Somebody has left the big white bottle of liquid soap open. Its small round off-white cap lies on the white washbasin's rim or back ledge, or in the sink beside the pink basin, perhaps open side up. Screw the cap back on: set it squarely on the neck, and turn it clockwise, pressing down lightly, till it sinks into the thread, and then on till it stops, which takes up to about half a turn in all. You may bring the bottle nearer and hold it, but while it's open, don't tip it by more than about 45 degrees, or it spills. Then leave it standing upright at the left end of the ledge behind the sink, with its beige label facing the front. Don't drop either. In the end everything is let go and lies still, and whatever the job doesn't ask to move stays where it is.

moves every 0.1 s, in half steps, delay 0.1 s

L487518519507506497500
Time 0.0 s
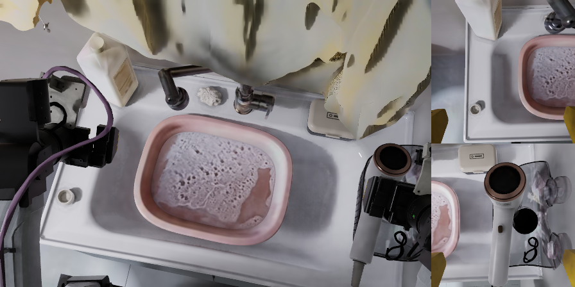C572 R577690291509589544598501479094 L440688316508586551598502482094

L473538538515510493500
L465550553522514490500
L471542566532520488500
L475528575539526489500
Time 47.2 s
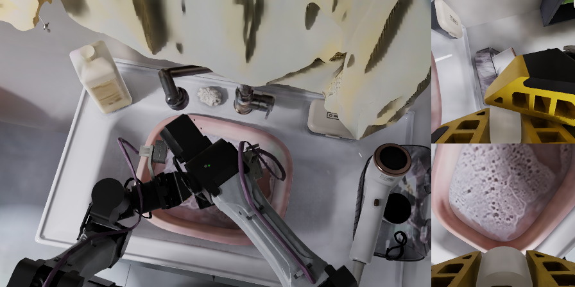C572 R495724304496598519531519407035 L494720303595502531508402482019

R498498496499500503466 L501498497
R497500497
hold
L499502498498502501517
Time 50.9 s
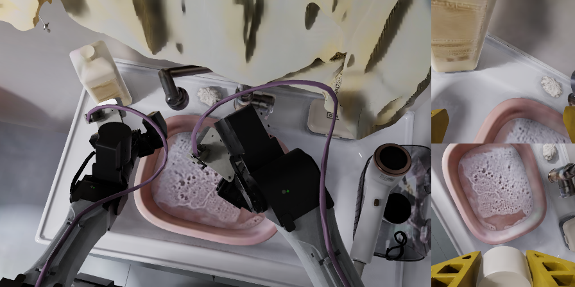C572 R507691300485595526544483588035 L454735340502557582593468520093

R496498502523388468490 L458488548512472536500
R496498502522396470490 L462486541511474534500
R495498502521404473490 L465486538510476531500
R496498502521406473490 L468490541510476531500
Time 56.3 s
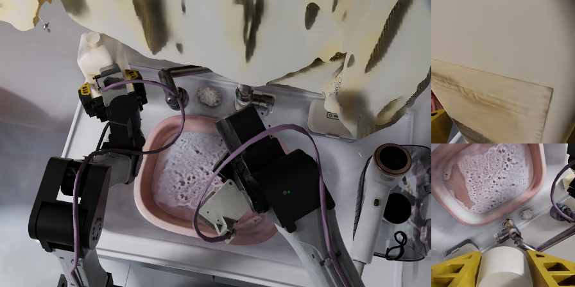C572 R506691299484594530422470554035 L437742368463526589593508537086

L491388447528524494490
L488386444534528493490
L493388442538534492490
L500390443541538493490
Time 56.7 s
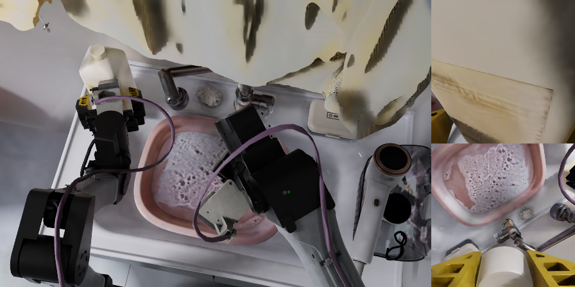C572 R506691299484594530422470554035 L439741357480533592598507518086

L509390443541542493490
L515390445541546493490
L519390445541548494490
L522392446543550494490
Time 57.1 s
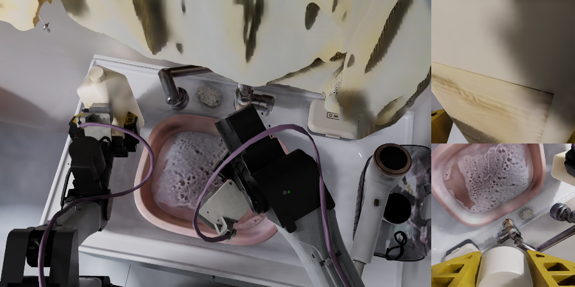C572 R506691299484594530422470554035 L440741345503535594600500496086

L527390448545552497490
L532390448546554499490
L553398447545558502490
L567408445544562504490
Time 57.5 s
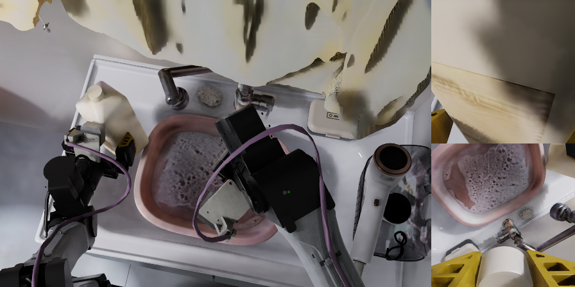C572 R506691299484594530422470554035 L441739334526531592597494475085

L583416451544558511490
L587422459543554513490
L565424475542538514490
L569428478542538514490
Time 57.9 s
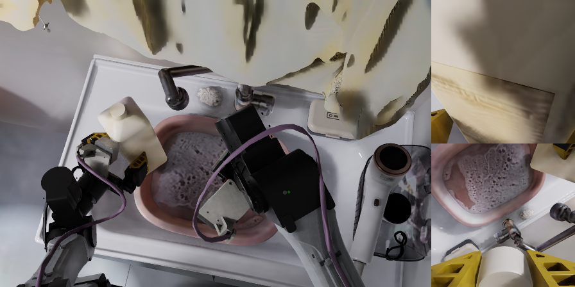C572 R506691299484594530422470554035 L453736326551525582586495448085

L569434478542536514490
L562438481541530512490
L569440478541532512490
L571440477541532512490
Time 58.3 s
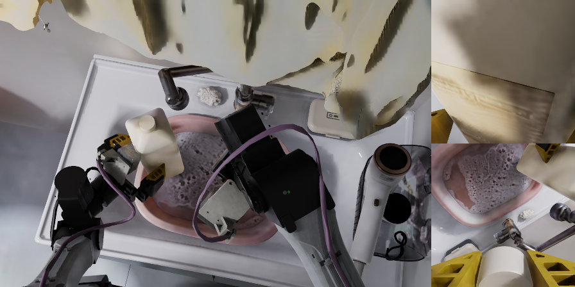C572 R506691299484594530422470554035 L464736321565524572574502433085

L562438483540528510490
L565438484539530509490
L568436485541530508490
L561434490540526506490
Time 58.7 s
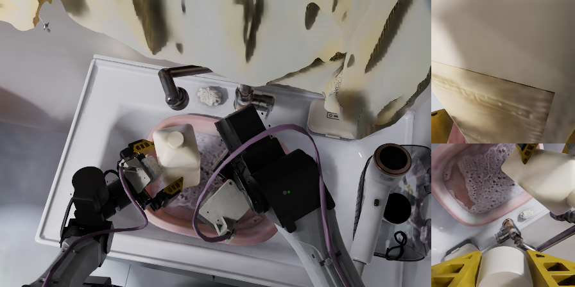C572 R506691299484594530422470554035 L475737316576525560560509421085

L567432492540528506490
L563432498540526506490
L563428504541526503490
L542430514537516499490
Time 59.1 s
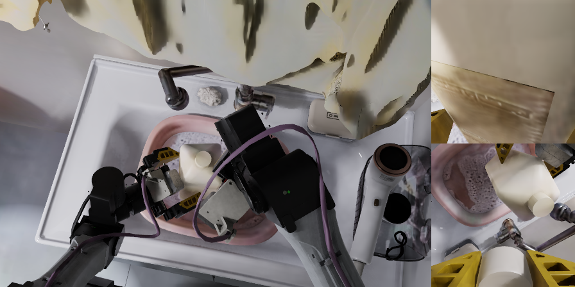C572 R506691299484594530422470554035 L486737309584527546544516411085

L534432517534512498490
L532432516533510496490
L536430517533510496490
L534430517532510494490
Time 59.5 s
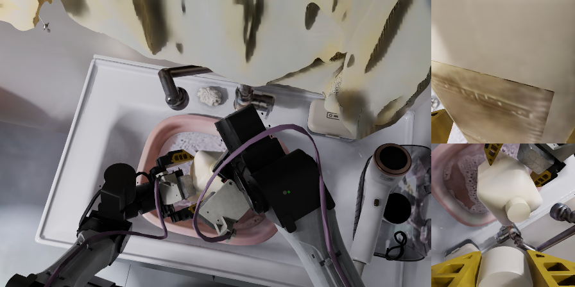C572 R506691299484594530422470554035 L491737307588529539534520408085

L527432521532506492490
L522432525532504492490
L523432522532504492490
L526430523532504492490
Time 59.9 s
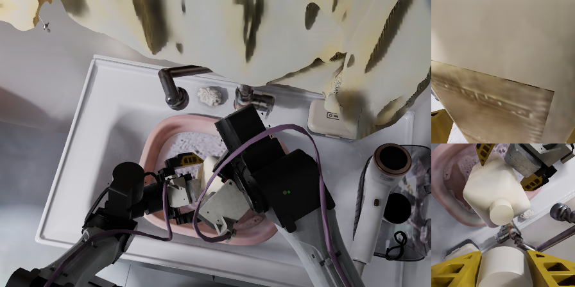C572 R506691299484594529422470554035 L495738305589530534528522407085

L526428523531504490490
L519430527530500489490
L511430530528498489490
L508430532528496489490
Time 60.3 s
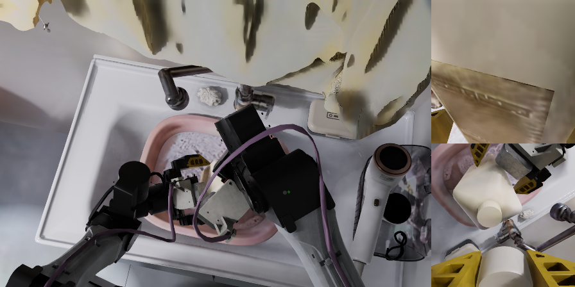C572 R506691299484594529422470554035 L497738304590530531524524406085

L508428532527496488490
L508428532527496488490
L509428533527496488490
L507432530527496488490
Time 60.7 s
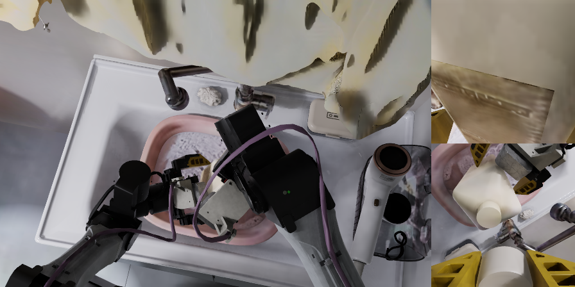C572 R506691299484594529422470554035 L498737305590530531524525406085

L505444522524496489490
L501458513518498492490
L501472508513498494490
L501482506506498495490
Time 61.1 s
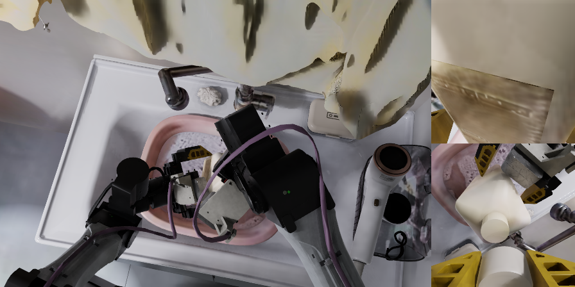C572 R506691299484594529422470554035 L498731308591524534525532409085

L502492504
L499496503
hold
hold
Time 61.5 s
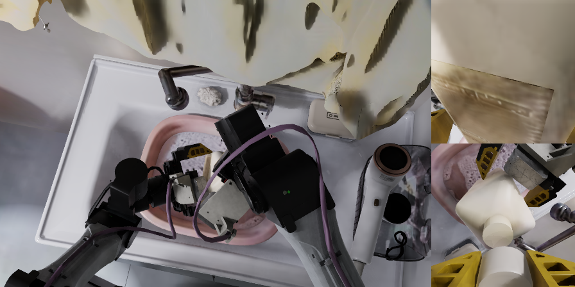C572 R506691299484594529422470554035 L499729308591521535526534410085

hold
hold
hold
L500504500
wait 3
L470502507494490496490
L441502516490480492490
L426502516486474489490
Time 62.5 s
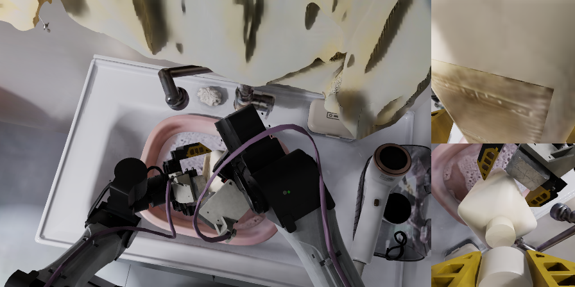C572 R506691299484594529422470554035 L497728310590521537529533410085

L419508510483474486490
L422512502480476485490
L431514498478482486490
L429514499477480484490
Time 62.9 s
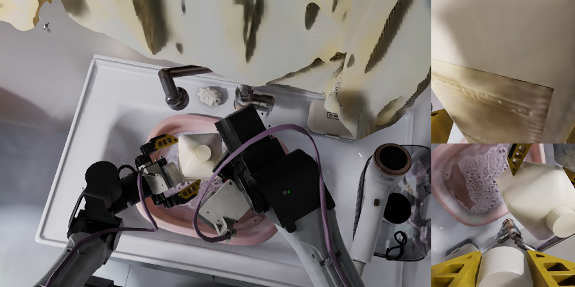C572 R506691299484594529422470554035 L483727315583517553548526417085

L428514497477480482490
L436522494475482483490
L434526495475480483490
L431526498474478481490
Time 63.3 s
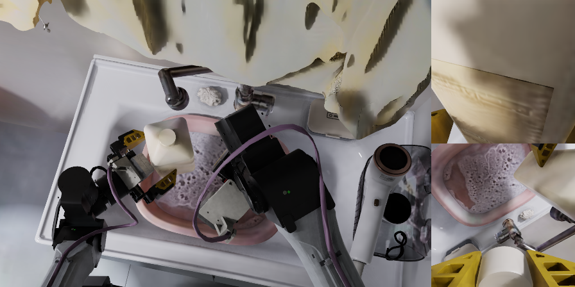C572 R506691299484594529422470554035 L470725319574514565563518425085

L443528495477482484490
L443530504477474484490
L442530509480470485490
L438530519483460488490
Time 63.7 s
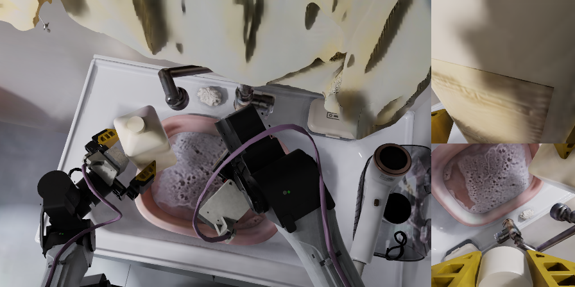C572 R506691299484594529422470554035 L459725321565513575575508434085

L433528531487452491490
L432526539490446493490
L429526543493442494490
L426528545494438496490
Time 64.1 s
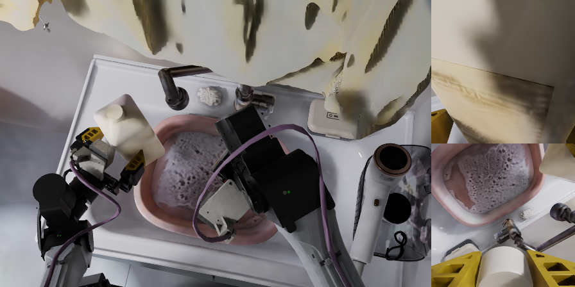C572 R506691299484594529422470554035 L451725326548514586587503451085

L424526545497436497490
L424520545499436498490
L422512546502434499490
L418500546505434502490
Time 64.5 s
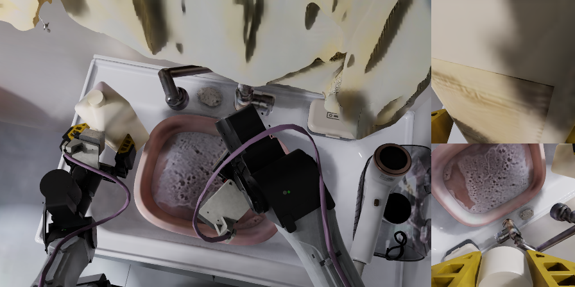C572 R506691299484594529422470554035 L442730333523519595597500476085

L419486548510436502490
L433470541515450504490
L439460541520454504490
L448458535522458505490
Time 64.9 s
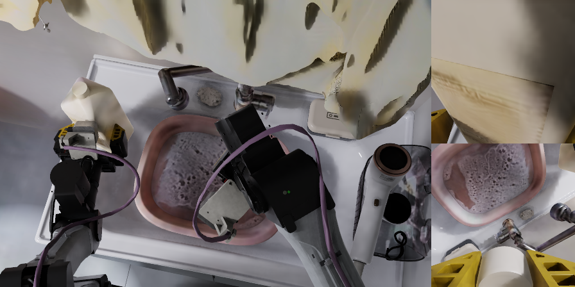C572 R506691299484594529422470554035 L433736338499525597600500501085

L454462534520462504490
L461464526519470503490
L467470519517476503490
L473474517517480503490
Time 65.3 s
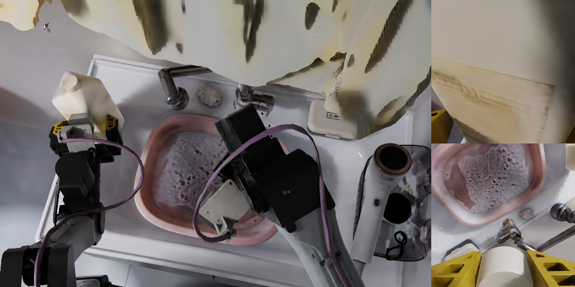C572 R506691299484594529422470554035 L429736341486524596599502514085

L479480516515484504490
L483482516513486505490
L485482516513486505490
L486478517515486504490
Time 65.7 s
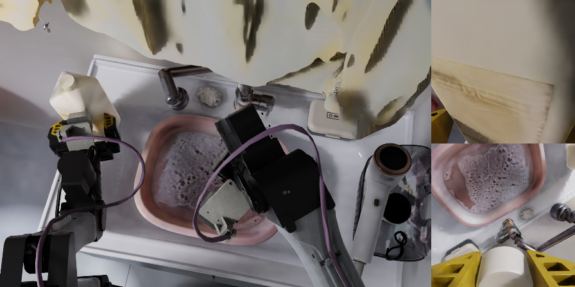C572 R506691299484594529422470554035 L427738342482524595598503518085

L485472516517488503490
L485468511517490503490
L484466509517490503490
L486466508517490503490
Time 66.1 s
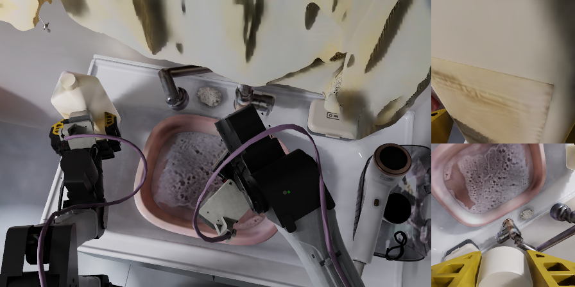C572 R506691299484594529422470554035 L427739343480524595598503520085

L486468508514490502490
L486470508514490502490
L488472508512492503490
L494478505512496501490
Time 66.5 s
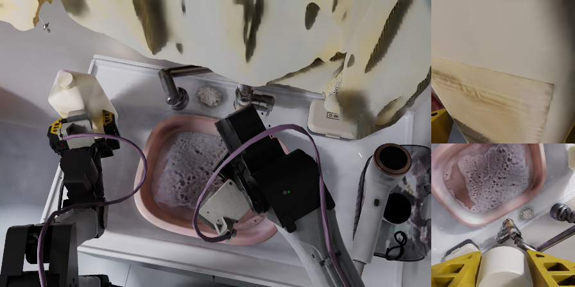C572 R506691299484594529422470554035 L426738344478522595597503522085

L497482503510498502490
L501484502507500501490
L501484502507500501490
L503482501507502501490
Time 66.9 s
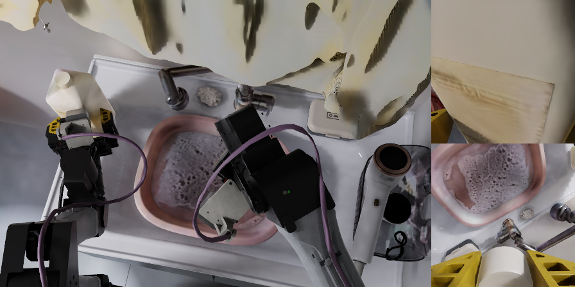C572 R506691299484594529422470554035 L425737344475521595597503524085

L501482502507502501490
L501484502507502501490
L501484502507502501490
L501484502507502501490
L501484502507502501490
L501482502507502501490
L502494504509502500490
L502502505512500501490
L503510507513500501490
L500518504512500501490
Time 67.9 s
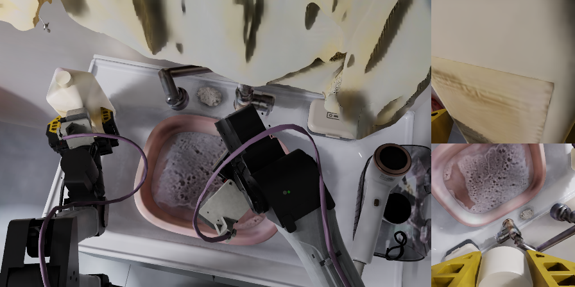C572 R506691299484594529422470554035 L425737345476519595597503524085

L501514502509500500490
L502508499509500500490
L501504497511500500490
L500502496509500500490
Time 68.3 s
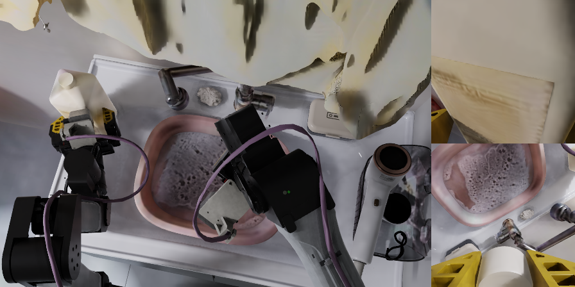C572 R506691299484594529422470554035 L425741347476517595597503524085

L502508495506500499490
L501512493
L501508493
L501504493
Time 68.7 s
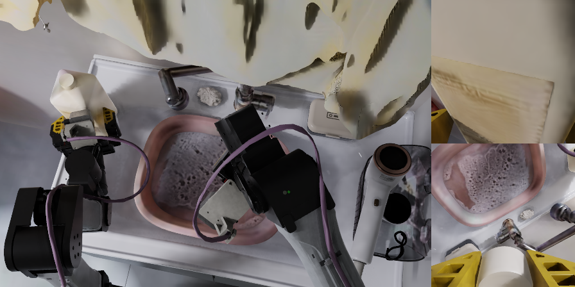C572 R506691299484594529422470554035 L425742347476516596597503524085

L501498493506500499490
L501498493
L501496493
L501496493
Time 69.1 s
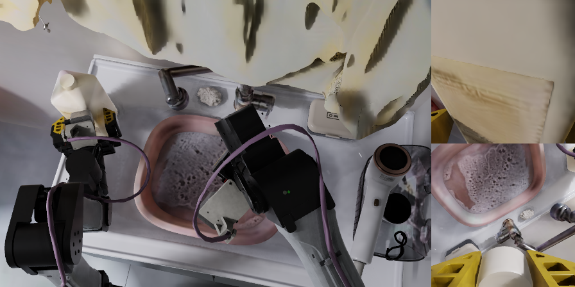C572 R506691299484594529422470554035 L425743347476516596597503524085

L501496493
L501496493
L501494493
L502494495
